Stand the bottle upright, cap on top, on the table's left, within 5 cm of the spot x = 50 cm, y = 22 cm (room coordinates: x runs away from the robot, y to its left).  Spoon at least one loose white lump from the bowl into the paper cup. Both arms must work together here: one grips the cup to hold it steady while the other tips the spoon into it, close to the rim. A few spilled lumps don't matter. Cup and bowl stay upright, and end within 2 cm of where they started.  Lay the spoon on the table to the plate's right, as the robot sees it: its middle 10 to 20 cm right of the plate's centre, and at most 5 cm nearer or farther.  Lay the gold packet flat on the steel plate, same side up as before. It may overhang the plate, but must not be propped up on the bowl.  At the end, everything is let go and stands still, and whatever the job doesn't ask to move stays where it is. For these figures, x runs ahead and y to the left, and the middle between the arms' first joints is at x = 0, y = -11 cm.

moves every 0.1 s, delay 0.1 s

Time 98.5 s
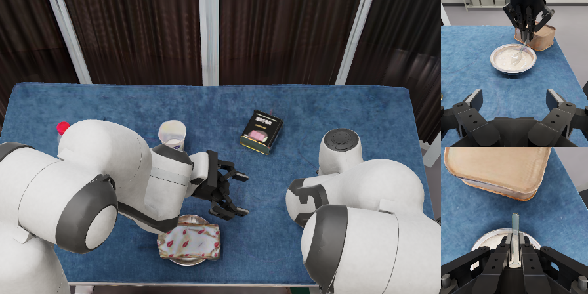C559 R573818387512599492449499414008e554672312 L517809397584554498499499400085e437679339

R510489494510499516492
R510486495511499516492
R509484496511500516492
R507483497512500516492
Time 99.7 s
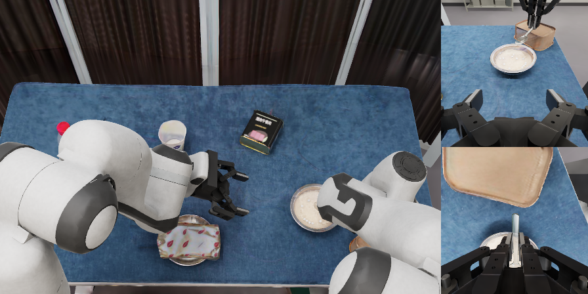C559 R579811382487599508449500414008e561673294 L517809397584554498499499400085e437679339

R498500503501499503492
R498500503501499503492
R498500503501499503492
R499500503
R500500503
R501499503
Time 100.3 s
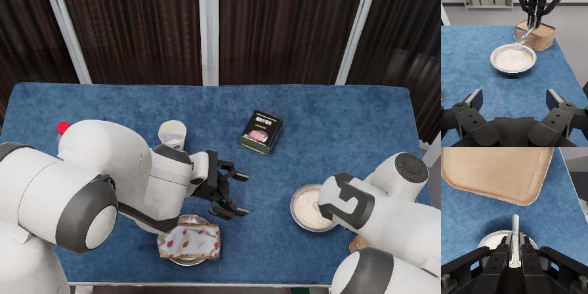C559 R578811382485599508450500414008e561673294 L517809397584554498499499400085e437679339

R501499503
R502499503
R502499503
R501494507498500492492
R500489512495499485492
R500484516493499477492
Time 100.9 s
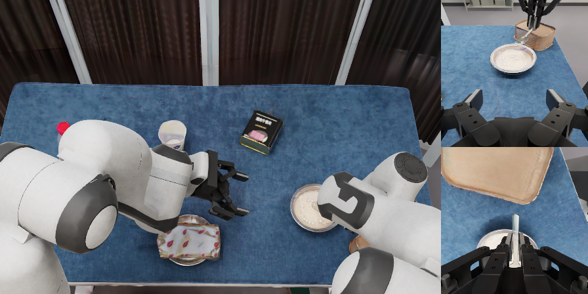C559 R577811383486599508450500413008e560673294 L517809397584554498499499400085e437679339

R502481518492500473492
R505480518492501472492
R507480518492501472492
R509481518492501471492
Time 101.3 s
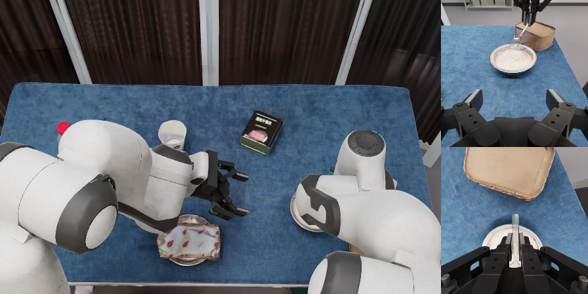C559 R574805388513599499453505412008e553672296 L517809397584554498499499400085e437679339

R509482519492500471492
R509489517494500479492
R508497514496501487492
R510504512498501493492
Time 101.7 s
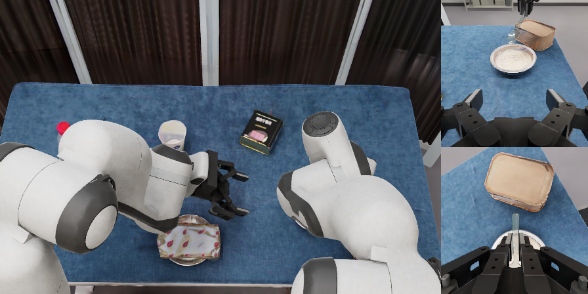C559 R574799390532595494455510411008e550672297 L517809397584554498499499400085e437679339

R511507509498501495492
R511507508499501495492
R509506509499501495492
R509506509499501495492
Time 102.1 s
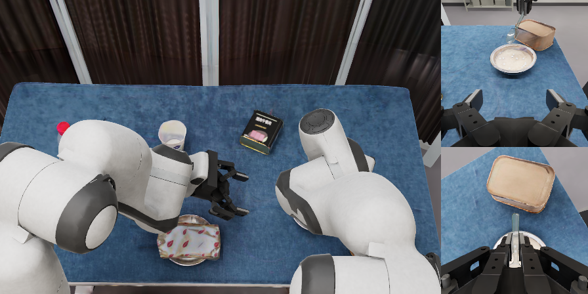C559 R574799390533594493455509411008e549672298 L517809397584554498499499400085e437679339

R508506509499501495492
R508506509499501495492
R508506509499501495492
R508506509499501496492
R508505509499501496492
R506506508499501497492
R505506507499501497492
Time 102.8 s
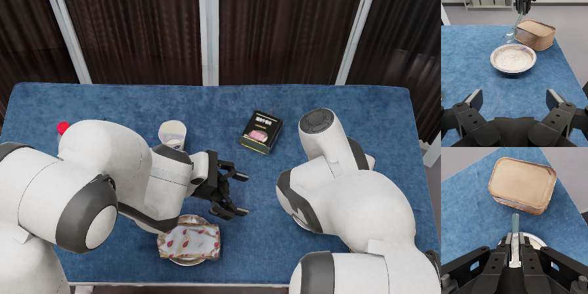C559 R575799391534594493455510411008e549672299 L517809397584554498499499400085e437679339

R505505506499501497492
R504505505499500497492
R504505505499500497492
R505505505499500497492
R505505505499501497492
R505505505499501497492
R504505505499501497492
R504505505499500497492
R504505505499500497492
R505505505499501497492
R505505504
R505517504
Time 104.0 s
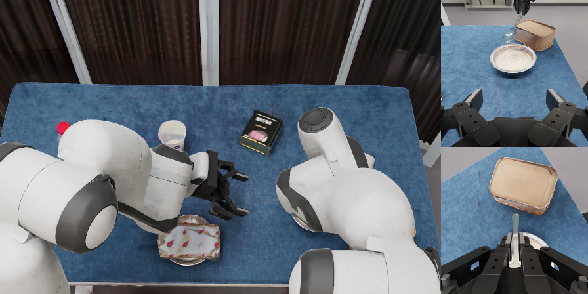C559 R575799391535593493455510411008e549671300 L517809397584554498499499400085e437679339

R504527505
R504530505
R502533505
R502532505
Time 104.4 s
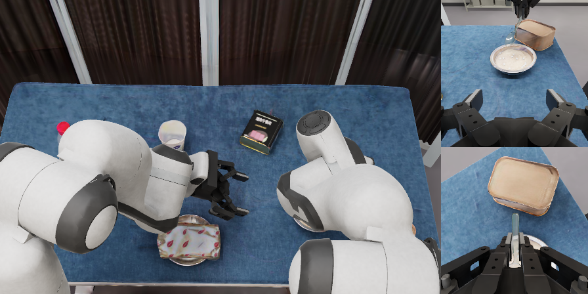C559 R576804391536593492454510412008e550671305 L517809397584554498499499400085e437679339

R501528505
R501524505
R501520505
R501518506
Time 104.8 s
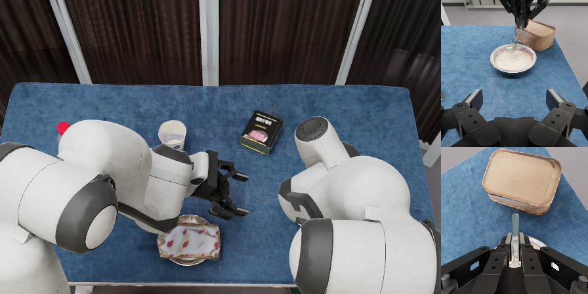C559 R576809391536593491454509412008e550671310 L517809397584554498499499400085e437679339

R501517506
R501517506
R500518506
R500516506
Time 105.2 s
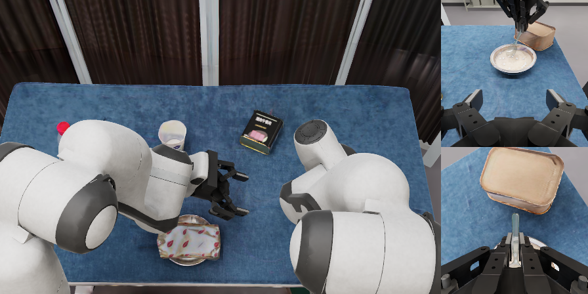C559 R576812391537593491454510412008e550672313 L517809397584554498499499400085e437679339

R500513506
R501511506
R501509506
R501508507
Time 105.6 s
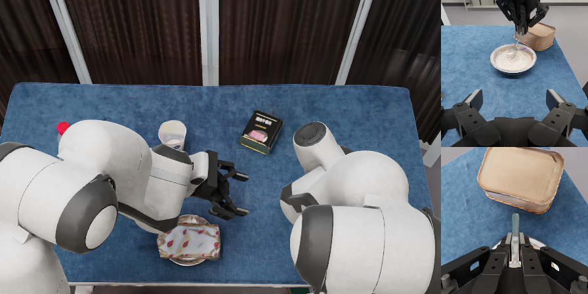C559 R576814391537593491454509412008e551672315 L517809397584554498499499400085e437679339

R501508507
R501508507
R501508506
R501508506
R500507505
R500506505
R500505505
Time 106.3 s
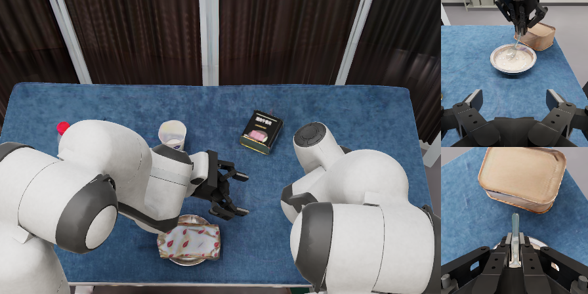C559 R576814391537593491454510412008e551672316 L517809397584554498499499400085e437679339

R500505504
R500505504
R500505504
R500505504
R500505504
R500505504
R500505503
R501504502
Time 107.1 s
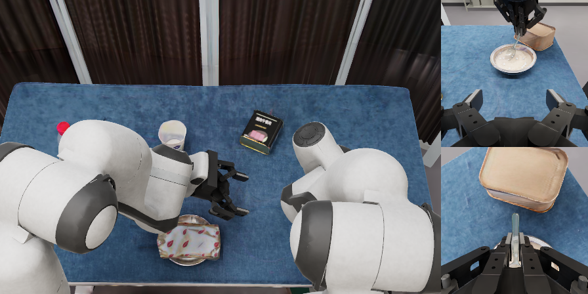C559 R576815392537593492454510412008e551672317 L517809397584554498499499400085e437679339

R501502501
hold
hold
hold
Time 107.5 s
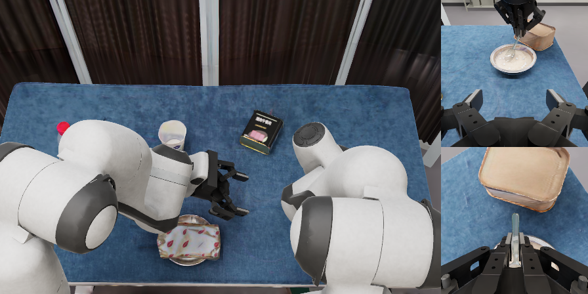C559 R576816392537593491454510412008e551672318 L517809397584554498499499400085e437679339

hold
R500503501
R500507501
R500511501
R500514501
R501511501
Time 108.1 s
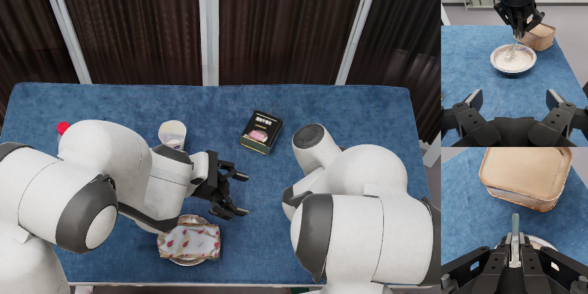C559 R577817393537592492454511412008e551673320 L517809397584554498499499400085e437679339

R501507501
R497505502
R494505503
R491505505
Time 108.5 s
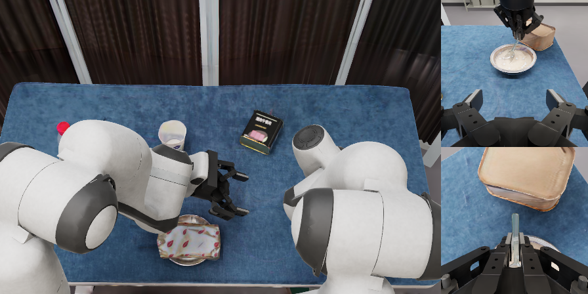C559 R577819393537592492454511412008e552673322 L517809397584554498499499400085e437679339

R489505505
R487506505
R486506505
R486506504
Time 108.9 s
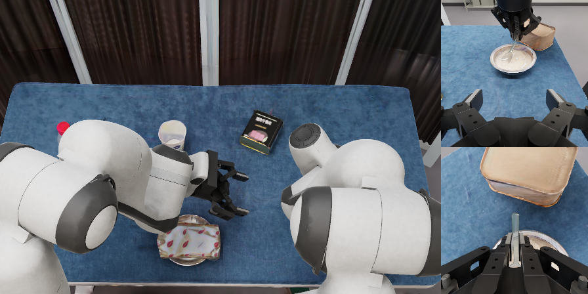C559 R575819395538592493455512412008e551673323 L517809397584554498499499400085e437679339

R485506504
R489504501500500503492
R493501498501501506492
R496499495502501508492
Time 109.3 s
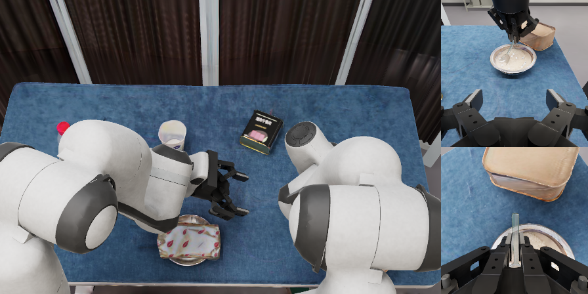C559 R573819397538593494455513411008e551673324 L517809397584554498499499400085e437679339

R500496492503501510492
R504495488504500512492
R507493486505500514492
R508489484507500515492
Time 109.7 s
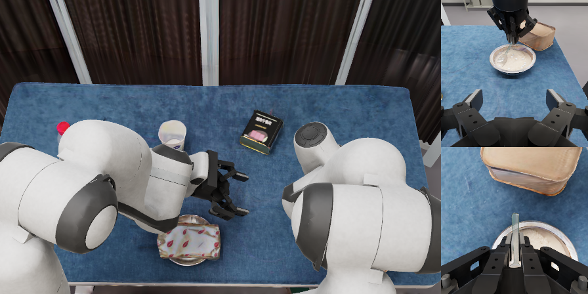C559 R573820398530595497454512412008e552673323 L517809397584554498499499400085e437679339

R509486482508499516492
R508484481509499516492
R507482481510499516492
R506480481510499516492
